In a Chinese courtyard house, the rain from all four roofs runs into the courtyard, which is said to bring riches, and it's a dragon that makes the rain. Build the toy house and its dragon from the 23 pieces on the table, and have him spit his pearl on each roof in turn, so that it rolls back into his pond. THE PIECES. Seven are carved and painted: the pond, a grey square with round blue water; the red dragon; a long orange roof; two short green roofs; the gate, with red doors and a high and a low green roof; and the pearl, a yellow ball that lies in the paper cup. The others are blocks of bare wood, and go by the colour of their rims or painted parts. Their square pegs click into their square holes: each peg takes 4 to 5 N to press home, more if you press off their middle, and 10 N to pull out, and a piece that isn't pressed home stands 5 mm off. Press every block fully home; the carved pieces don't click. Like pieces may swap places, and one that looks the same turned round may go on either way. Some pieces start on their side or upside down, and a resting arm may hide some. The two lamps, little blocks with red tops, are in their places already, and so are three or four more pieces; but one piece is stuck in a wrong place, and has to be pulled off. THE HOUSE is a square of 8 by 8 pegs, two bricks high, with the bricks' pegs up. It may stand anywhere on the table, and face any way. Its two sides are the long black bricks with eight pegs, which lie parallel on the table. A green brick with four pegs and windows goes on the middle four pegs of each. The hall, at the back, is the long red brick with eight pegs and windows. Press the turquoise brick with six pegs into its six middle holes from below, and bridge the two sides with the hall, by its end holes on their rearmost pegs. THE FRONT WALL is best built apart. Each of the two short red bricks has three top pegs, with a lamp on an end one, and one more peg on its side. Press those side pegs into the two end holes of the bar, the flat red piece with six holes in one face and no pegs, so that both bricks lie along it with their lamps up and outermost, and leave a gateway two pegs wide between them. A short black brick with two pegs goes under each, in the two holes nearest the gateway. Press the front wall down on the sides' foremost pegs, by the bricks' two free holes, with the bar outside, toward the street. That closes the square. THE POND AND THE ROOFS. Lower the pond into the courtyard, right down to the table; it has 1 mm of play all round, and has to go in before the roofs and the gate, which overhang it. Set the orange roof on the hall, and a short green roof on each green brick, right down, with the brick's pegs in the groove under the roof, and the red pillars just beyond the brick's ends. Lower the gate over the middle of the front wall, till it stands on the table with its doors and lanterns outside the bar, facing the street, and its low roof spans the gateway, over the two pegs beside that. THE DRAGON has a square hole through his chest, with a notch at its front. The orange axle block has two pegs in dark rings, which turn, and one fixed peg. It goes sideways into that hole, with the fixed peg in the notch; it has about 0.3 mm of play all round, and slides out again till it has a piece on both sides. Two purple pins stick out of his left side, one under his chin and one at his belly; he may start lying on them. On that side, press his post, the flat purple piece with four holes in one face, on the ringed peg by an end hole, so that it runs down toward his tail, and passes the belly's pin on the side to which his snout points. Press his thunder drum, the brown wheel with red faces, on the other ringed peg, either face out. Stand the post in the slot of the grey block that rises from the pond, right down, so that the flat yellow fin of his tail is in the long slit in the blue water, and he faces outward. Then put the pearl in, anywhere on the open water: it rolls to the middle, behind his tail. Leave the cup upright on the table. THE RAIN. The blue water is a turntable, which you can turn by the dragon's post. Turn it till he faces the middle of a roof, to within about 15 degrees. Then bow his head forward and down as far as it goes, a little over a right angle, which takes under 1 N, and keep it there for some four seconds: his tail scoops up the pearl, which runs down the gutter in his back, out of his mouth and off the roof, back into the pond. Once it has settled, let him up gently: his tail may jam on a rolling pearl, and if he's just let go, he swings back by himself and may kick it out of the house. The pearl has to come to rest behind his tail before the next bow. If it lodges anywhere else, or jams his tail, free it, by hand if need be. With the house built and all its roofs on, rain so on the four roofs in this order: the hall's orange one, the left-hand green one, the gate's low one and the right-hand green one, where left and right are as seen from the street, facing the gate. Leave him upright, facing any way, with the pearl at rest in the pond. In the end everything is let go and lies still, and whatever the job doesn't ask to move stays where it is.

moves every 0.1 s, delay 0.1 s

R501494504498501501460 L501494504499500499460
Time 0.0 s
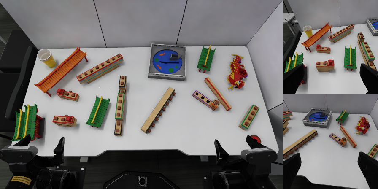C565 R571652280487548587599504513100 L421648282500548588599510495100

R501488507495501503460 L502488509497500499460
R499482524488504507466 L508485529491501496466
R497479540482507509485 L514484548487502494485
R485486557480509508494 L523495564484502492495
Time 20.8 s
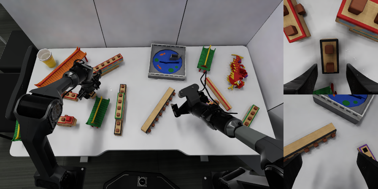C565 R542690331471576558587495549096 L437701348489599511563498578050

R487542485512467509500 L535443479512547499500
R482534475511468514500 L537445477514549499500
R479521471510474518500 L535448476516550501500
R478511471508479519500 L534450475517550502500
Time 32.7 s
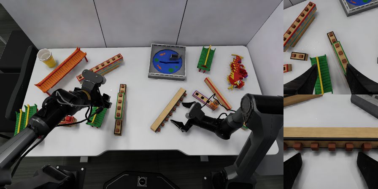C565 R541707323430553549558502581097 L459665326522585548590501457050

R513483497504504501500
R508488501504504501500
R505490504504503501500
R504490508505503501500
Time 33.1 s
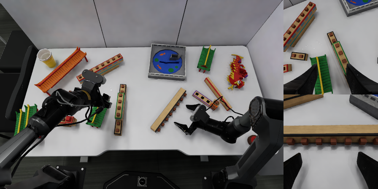C565 R543706320430553549559504581097 L459665326522585548590501457050

R504490509505503501500
R504490509505503500500
R504490509505503501500
R504490508505503501500
R505491508505503501500
R504491508505503501500
R504491509505503501500
R504491509505503501500
R504490509505503501500
R504490509505503501500
R504491509505503501500
R504491509505503501500
R504490509505503501500
R504490509505503501500
R504491508505503501500
R504491509505503501500
R504490509505503501500
R504491509505503501500
R504491509505503501500
R504490509505503501500
R504490509505503501500
R504491509505503501500
R499494513505503501500
R494498517505503501500
R489502521505503501500
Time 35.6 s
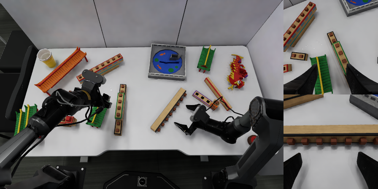C565 R543706320431553548559504581097 L459665326522585548590501457050

R486503524506503501500
R487501525506503502500
R488499524506503502500
R494496520506503502500
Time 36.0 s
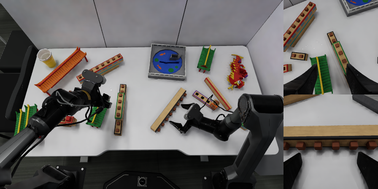C565 R538711323431554548559504581097 L459665326522585548590501457050

R498493516506503502500
R501492513505503502500
R502492512505503501500
R502492512505503501500
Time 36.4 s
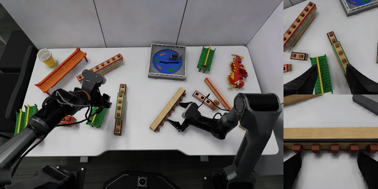C565 R537711325431553549559503581097 L459665326522585548590501457050

R502493511505503501500
R502492511505503501500
R503492511505503501500
R503492511505503501500
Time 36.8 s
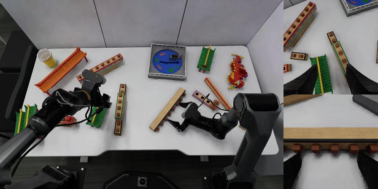C565 R536711325431553549559503580097 L459665326522585548590501457050

R503492511505503501500
R503492511505503501500
R503492511505503502500
R503492511504502502500
R502493510504502501500
R502493509504502501500
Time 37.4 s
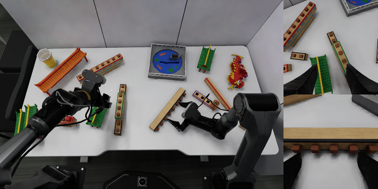C565 R537711325431553550560502580097 L459665326522585548590501457050

R502493509504502501500
R502493509504502501500
R502493509504502501500
R502493509504502501500
R502493509504502501500
R502493509504502501500
R502493509504502501500
R502493509504502501500
R502493508503502501500
R501495506503501501500
R501496503
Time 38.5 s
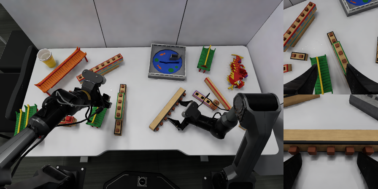C565 R537710327432552552561501579097 L459665326522585548590501457050

R501496502
R500497502
R500498501
R505494497
R510490494
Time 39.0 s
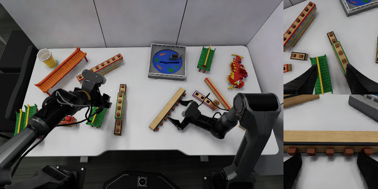C565 R537709327432551552561500579097 L459665326522585548590501457050

R516485488
R519483482500500500500
R515487483499501500500
R509492486
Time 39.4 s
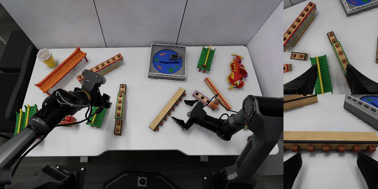C565 R543704325432549555562498578097 L459665326522585548590501457050

R504497491
R502499493
R501501494
R501502494
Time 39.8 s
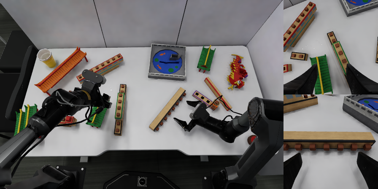C565 R543703324432549555563498578097 L459665326522585548590501457050

R501502494497501499500
R501502494497501499500
R501502495
R502502495
R502502496
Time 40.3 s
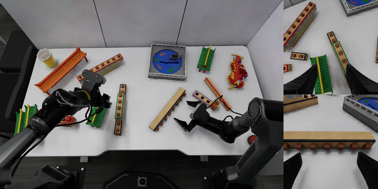C565 R544702324433549555563499578097 L459665326522585548590501457050

R501502495
R501502495
R501502496
R501502496
R501503496
R501502496
R501502496
R501503496
R501502496
R501502496
R501502496
R501502495
R501502496
R501502496
R501502497
R501502497
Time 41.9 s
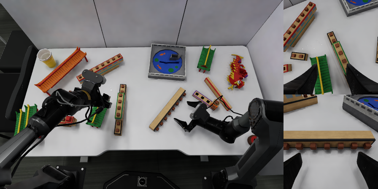C565 R544703323433550555563499578097 L459665326522585548590501457050

R495505501
R489509505499499500500
R484513508
R482514513
R484512514
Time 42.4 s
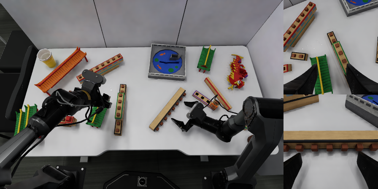C565 R539706325433551553562500578097 L459665326522585548590501457050

R485510513
R491506508
R495503504
R498500502
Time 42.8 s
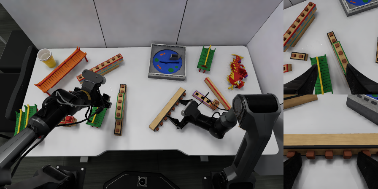C565 R536709328433551554563500578097 L459665326522585548590501457050

R498500501
R498500501
R498500501
hold
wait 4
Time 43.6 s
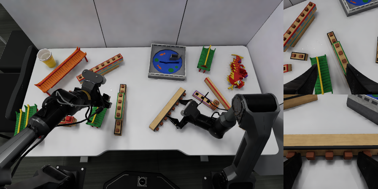C565 R536709328433551554563500578097 L459665326522585548590501457050

hold
hold
R500500500500500500460
R500500500500500500460
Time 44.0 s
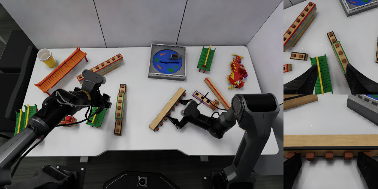C565 R536709328433551554563500578080 L459665326522585548590501457050

R500500500500500500460
R500500500500500500460
R500500500500500500460
R500500500500500500460
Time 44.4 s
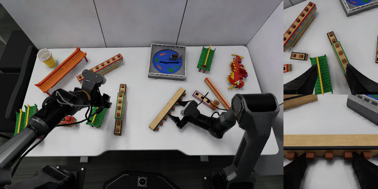C565 R536709328433551554563500578077 L459665326522585548590501457050

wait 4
R500490500
R500481501
R499474508494505499490
R498471512488509498490
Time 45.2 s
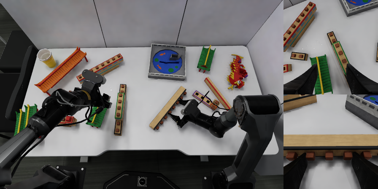C565 R536704330435553554565501576077 L459665326522585548590501457051

R499473522481520497490
R502476530477528496490
R504474531476538499490
R506471530476545502490
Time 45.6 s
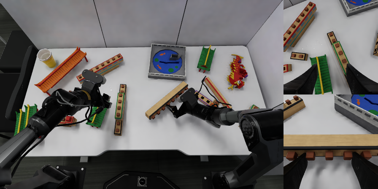C565 R535697338450567555580512558077 L459665326522585548590501457051

R504466522479549506490
R503462515481550508490
R503460504483550511490
R505459496485550513490
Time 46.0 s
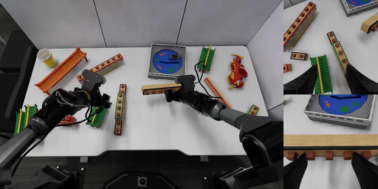C565 R534687344476578558597526505077 L459665326522585548590501457051

R507461487485549514490
R508463480484549515490
R508469472481547516490
R508473466480546517490
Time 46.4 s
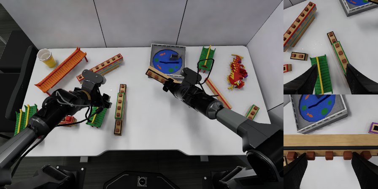C565 R535676338495586550576536446077 L459665326522585548590501457051

R506480460476542518490
R504484457473540520490
R500489461471535524490
R497491466470532527490
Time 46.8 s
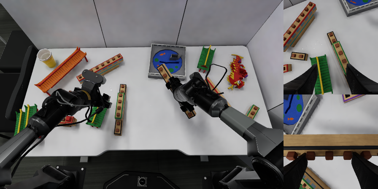C565 R534672327492595530542530414077 L459665326522585548590501457051

R489497476471527531490
R481501483472524535490
R478520494478519533490
R479541499482516529490
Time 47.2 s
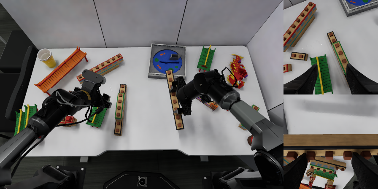C565 R529674322462592508506512401077 L459665326522585548590501457051

R490557500488512518490
R498561500493509509490
R504549498497505503490
R506538497499503500490
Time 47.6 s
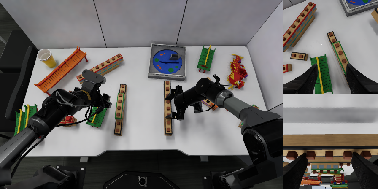C565 R527694322450587504494501400077 L459665326522585548590501457051

R504525497
R502517497
R501509497
R501504497
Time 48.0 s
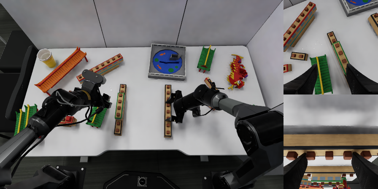C565 R528701322451587506493503400077 L459665326522585548590501457051

R501501496
R501500496
R501500496
R501500496
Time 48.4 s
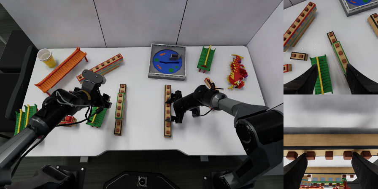C565 R528701322451587506493503400077 L459665326522585548590501457051

R501500496
R501500496
R501499496
R501499496
R500499497
R499499497
R499498497
R499498497
R499498497
R499498497
R499498497
R499499497
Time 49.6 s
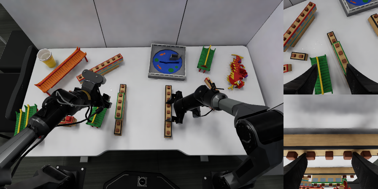C565 R528701322451587506492502400077 L459665326522585548590501457051

R499499498
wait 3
R500500500
R500502501
R500503501
R500504501
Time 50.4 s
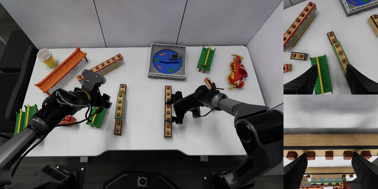C565 R528701321450587505493501400077 L459665326522585548590501457051

R500505500
R501505501
R504512497499500498490
R507517493497500497490
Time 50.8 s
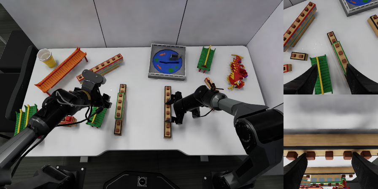C565 R528702321450586504493501400077 L459665326522585548590501457051

R507515495498500497490
R505512497498501497490
R505512496498501497490
R505512496498501497490
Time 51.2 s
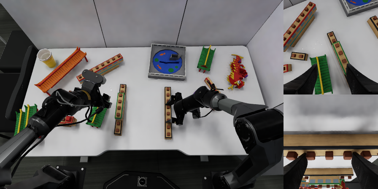C565 R528703321450587504494501400077 L459665326522585548590501457051

R505512496498501497490
R505512497498501497490
R505512496498501497490
R504511496497501498490
R502505498499501499521
R500500500500500500521
R500501501500500500517
R500501503
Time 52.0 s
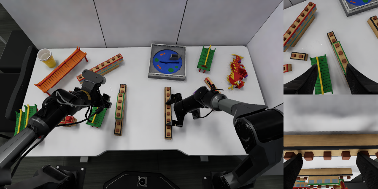C565 R528703320450587503495500400096 L459665326522585548590501457051

R501501504
R501501504
R506492504
R511484504
R526475505504497496500
R538468506508492493500
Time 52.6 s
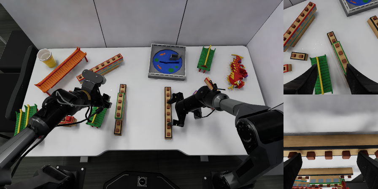C565 R532700320451587504494501400096 L459665326522585548590501457051

R560470509513484485500
R577475512516478478500
R588481513516475473500
R592484513515473471500
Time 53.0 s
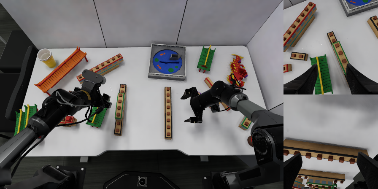C565 R553693323467594508514513402096 L459665326522585548590501457051

R594486512511473473500
R594488511508474475500
R594492507504473479500
R593496503501473483500
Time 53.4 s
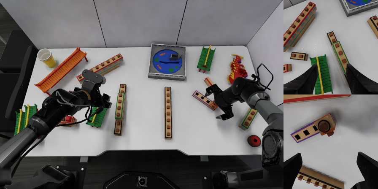C565 R584690325491599511544514411096 L459665326522585548590501457051

R591504495497472488500
R589510489494472491500
R577514485494475494500
R566516483495479496500
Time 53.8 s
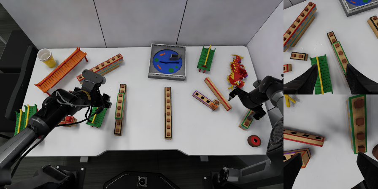C565 R612693322498600505568505427096 L459665326522585548590501457051

R543516488497485497500
R527515493498490498500
R514508500500494498500
R509502504501496498500
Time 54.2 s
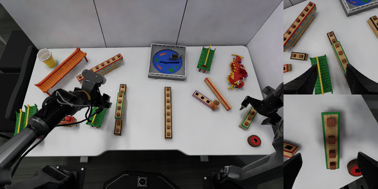C565 R621699317496600499576502435096 L459665326522585548590501457051

R508498505502498497500
R507498506502498497500
R507498506502499497500
R507497506502499497500
R507497506502499497500
R507498506502499498500
R507498506502499498500
R507497506503499497500
R506497506503499497500
R506497506502499498500
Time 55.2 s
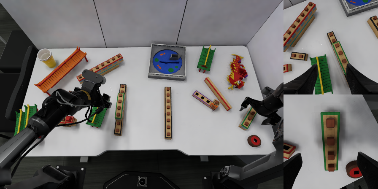C565 R622699317497600499577502436096 L459665326522585548590501457051

R506497505502499498500
R506497505502499498500
R506497505502499498500
R506497505502499498500
R505497505502499498500
R505497505502499498500
R505497505
R505497505
R505497505
R505498504
R505498504
R504498504
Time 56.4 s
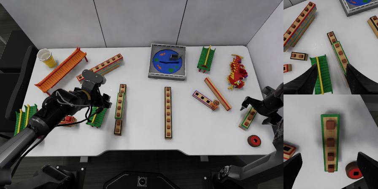C565 R622699317497600500577502436096 L459665326522585548590501457051

R503498503
R503498503
R503499503
R503498503
R504504503501499498460
R504509503501499499460
R504515502501499499469
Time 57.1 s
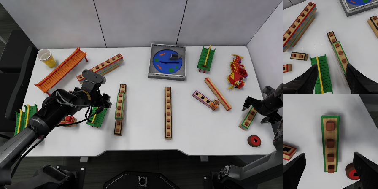C565 R623700318498600500577502436060 L459665326522585548590501457051

R503519501500499499488
R502520500
R501520500
R501518499
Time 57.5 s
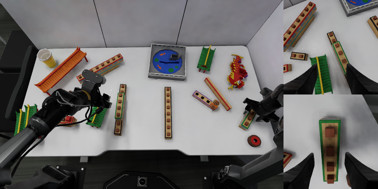C565 R623706318498600500577502437052 L459665326522585548590501457051

R501516499
R501511499
R501506499
R501503499
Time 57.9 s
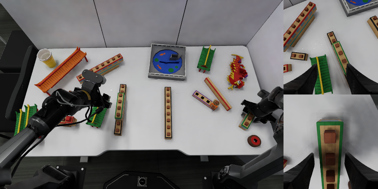C565 R623709318498600500577502437052 L459665326522585548590501457051

R500502499
R500502499
R500502499
R501502499
R500502499
R500502499
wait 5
